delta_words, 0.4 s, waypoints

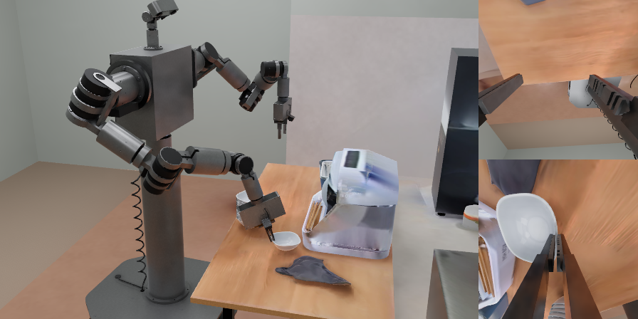R 112 860 1569, 33 94 6, -93 33 -17, 3. L 191 672 2182, 0 100 -1, -35 -1 -94, 78. Camera 922, 0 34 94, 100 0 0

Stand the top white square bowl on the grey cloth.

R right 2 down 6 near 7 cw 1 close 3
